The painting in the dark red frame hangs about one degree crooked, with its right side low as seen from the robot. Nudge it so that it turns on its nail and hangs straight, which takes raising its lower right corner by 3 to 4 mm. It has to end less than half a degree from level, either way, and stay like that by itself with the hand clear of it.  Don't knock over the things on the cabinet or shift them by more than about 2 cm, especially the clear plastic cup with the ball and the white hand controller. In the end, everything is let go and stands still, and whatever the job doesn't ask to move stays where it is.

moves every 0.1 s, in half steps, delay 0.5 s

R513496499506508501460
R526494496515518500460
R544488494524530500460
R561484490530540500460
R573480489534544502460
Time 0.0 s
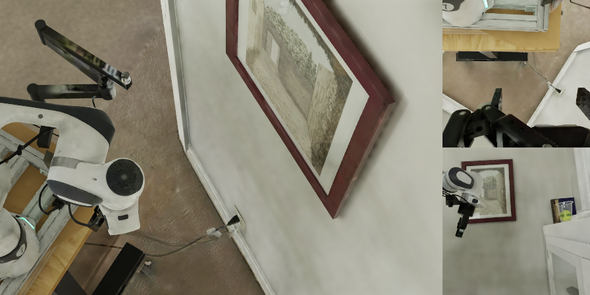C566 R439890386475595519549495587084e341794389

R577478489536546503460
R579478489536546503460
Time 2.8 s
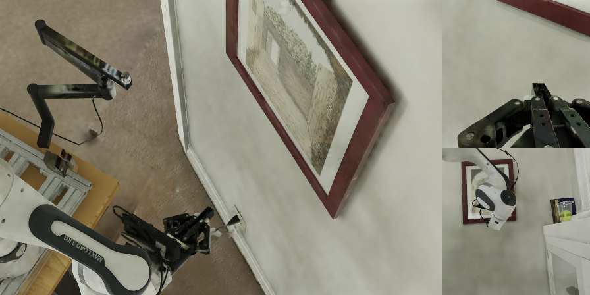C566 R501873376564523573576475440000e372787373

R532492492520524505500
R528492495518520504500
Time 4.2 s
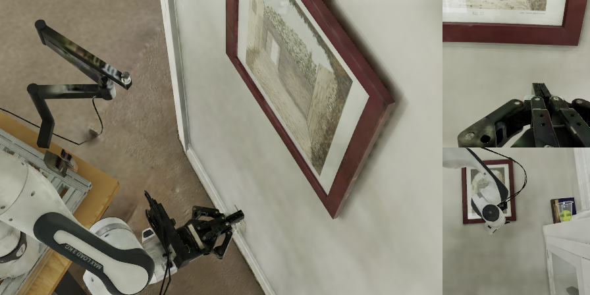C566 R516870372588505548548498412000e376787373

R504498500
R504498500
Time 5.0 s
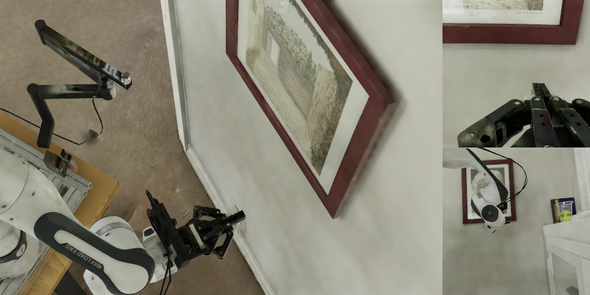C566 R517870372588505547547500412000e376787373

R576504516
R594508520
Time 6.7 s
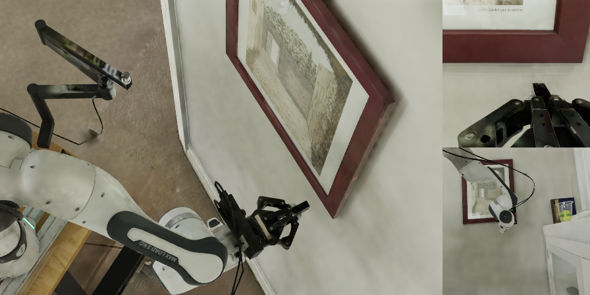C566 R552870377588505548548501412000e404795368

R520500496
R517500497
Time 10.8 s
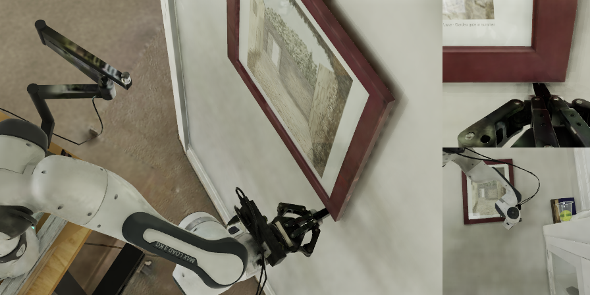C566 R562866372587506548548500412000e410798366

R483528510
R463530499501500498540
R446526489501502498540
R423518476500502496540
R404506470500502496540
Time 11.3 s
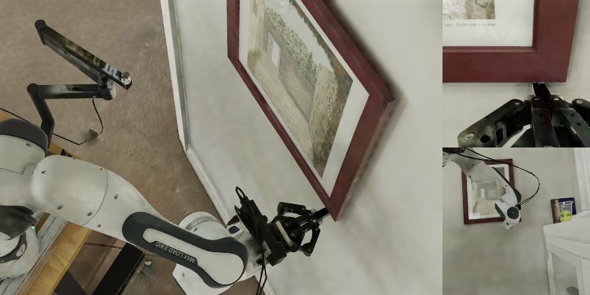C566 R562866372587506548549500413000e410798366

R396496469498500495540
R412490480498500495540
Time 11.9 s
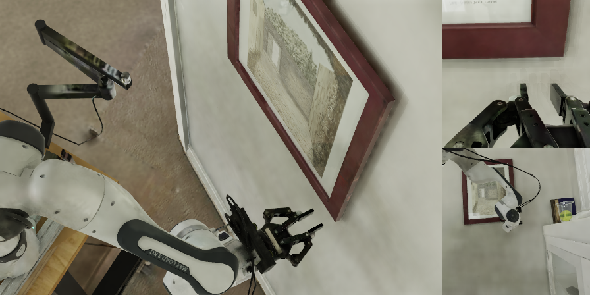C566 R555871369587507548548502412034e407797365

R438494492498498495509
R445494495
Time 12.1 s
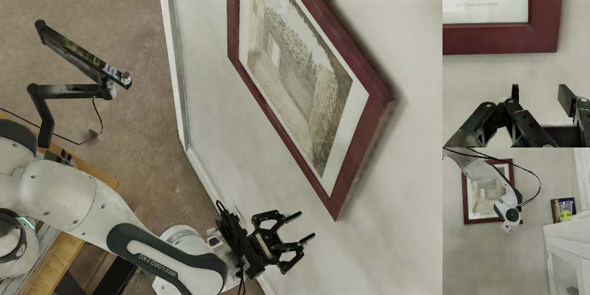C566 R551871366588507548547502412052e404795365

R449494497
R452494498
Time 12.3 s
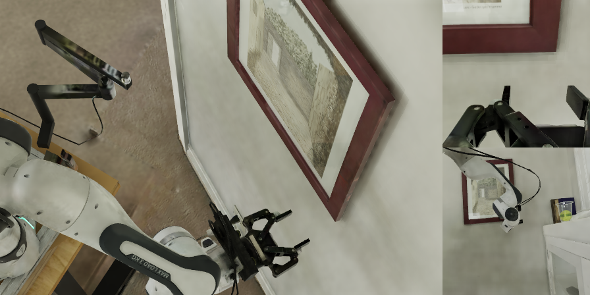C566 R547871366588507548548502412070e401794366

R453494497
R455494497
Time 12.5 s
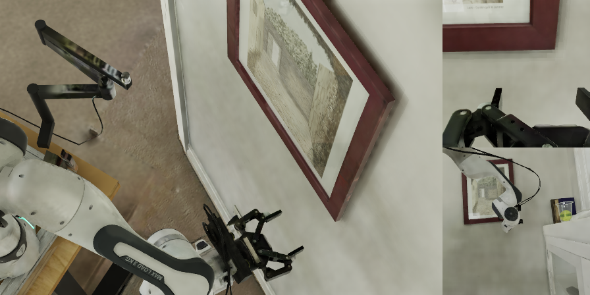C566 R544871364588507548548502412083e399793366

R459494499
R464494502
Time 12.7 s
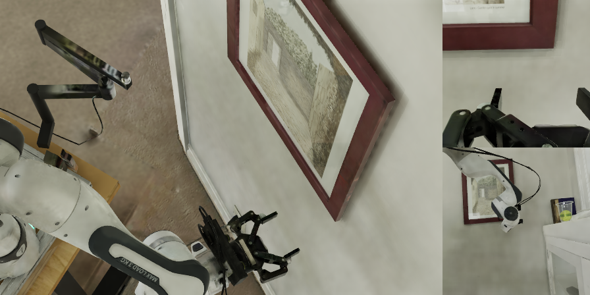C566 R542870364588507548548502412084e398792366

R470494504
R472494505
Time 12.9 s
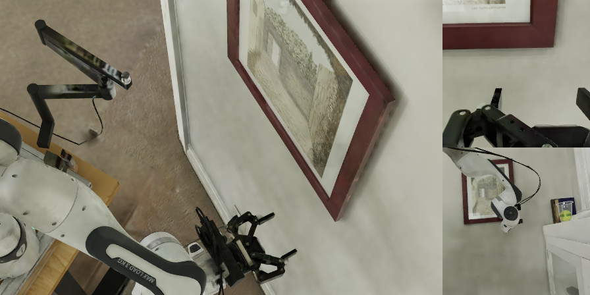C566 R541870363588507548548502412084e397792366

R473494506
R477496503
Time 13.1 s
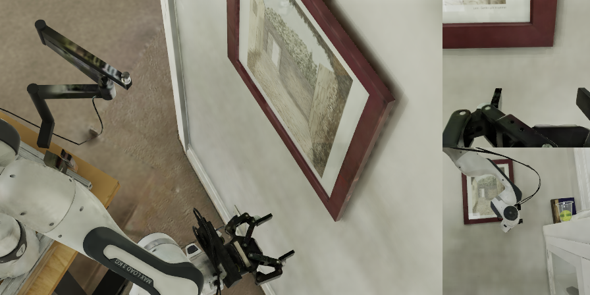C566 R540870362588507548548502412084e396792366

R483496503
R490496502
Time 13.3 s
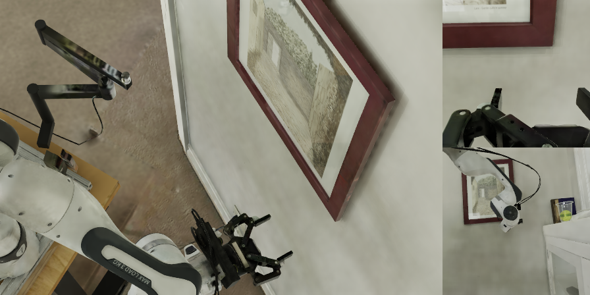C566 R539870362588507548548502412084e396792366

R498498504
hold
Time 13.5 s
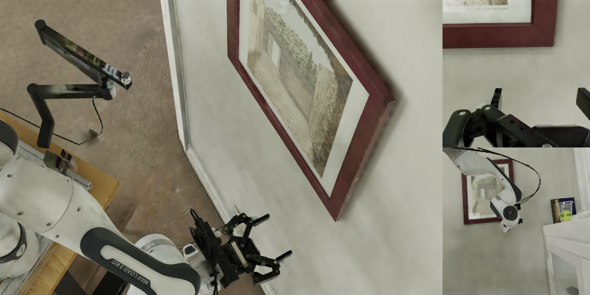C566 R538870362587507548548501412084e395791366

R505502502
R504502500
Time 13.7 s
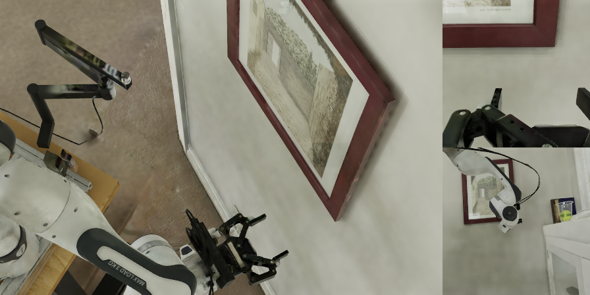C566 R536870362587506548548501412084e394791367

R505502498
R505502498
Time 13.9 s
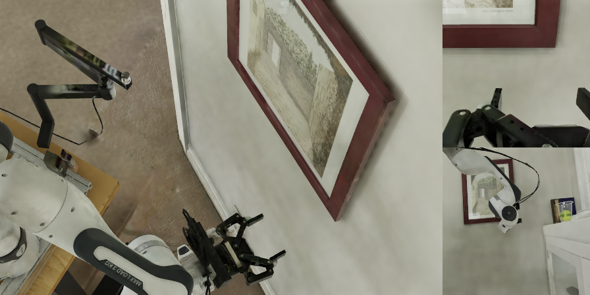C566 R535870362587505548548500412084e393791367

R505502498
R505502498
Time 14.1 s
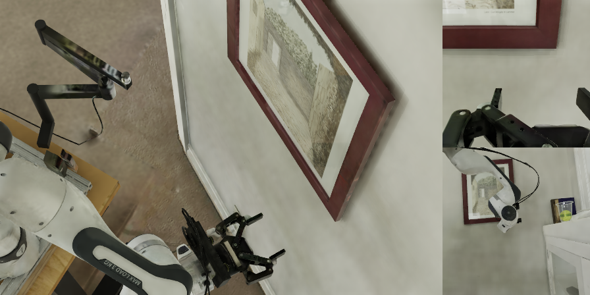C566 R535869363587505549549500413084e393791367

R505502498
R505502498
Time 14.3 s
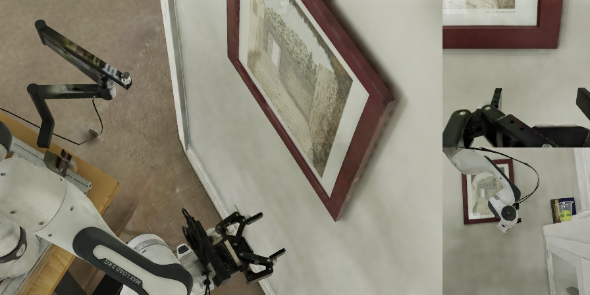C566 R535869363587505549549500413084e393791367

R505502498
R505502498
R505502498
R505502498
R505502498
R505504498
R503504497
R503504499
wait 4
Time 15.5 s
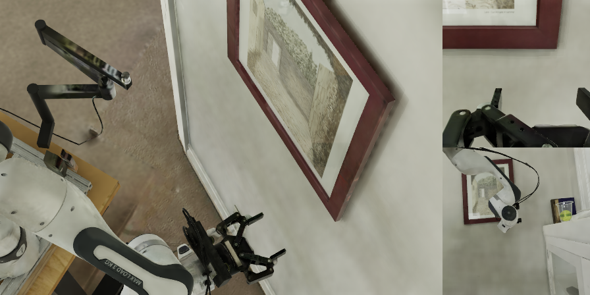C566 R536869363587505549549500413084e393791367

hold
hold
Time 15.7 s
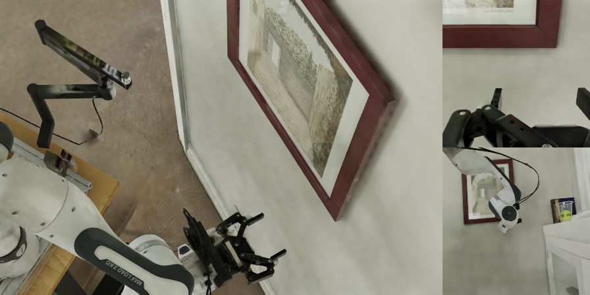C566 R536870363587505549549500413084e393791367

hold
hold
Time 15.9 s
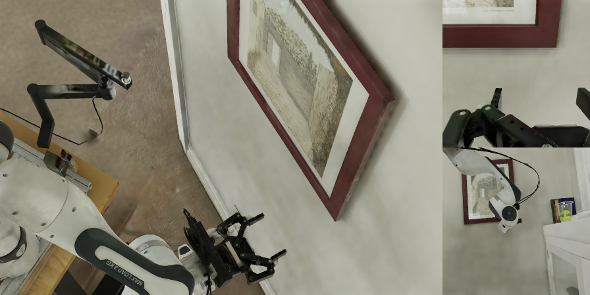C566 R536870363587505549549500413084e393791367

hold
hold
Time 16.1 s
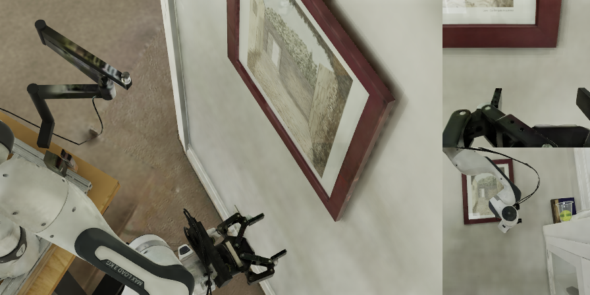C566 R536870363587505549549500413084e393791367

hold
hold
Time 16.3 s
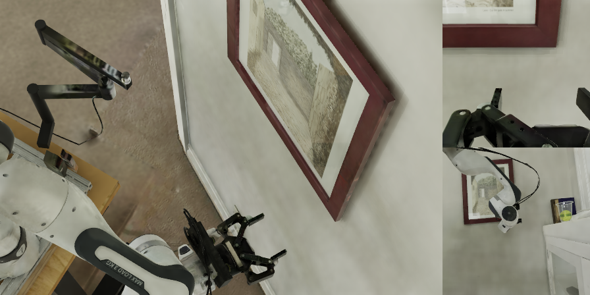C566 R536870363587506549549500413084e393791367

hold
hold
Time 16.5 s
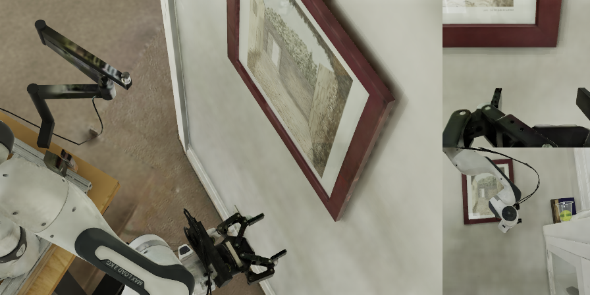C566 R536870363587506549549500413084e393791367

done
